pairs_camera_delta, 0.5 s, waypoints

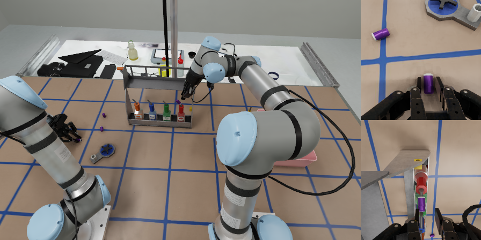R 16 -126 996, -36 58 73, -4 77 -63, 29. L -592 111 1098, 55 58 60, -13 77 -63, 28. Camera 949, 1 -63 -78

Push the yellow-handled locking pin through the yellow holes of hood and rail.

R: position x=+21 y=-5 z=-36 rotation rx=+0.1 ry=+0.0 rz=+0.0 grip=-1 | L: position x=+1 y=-10 z=-13 rotation rx=+0.0 ry=+0.1 rz=+0.0 grip=-28
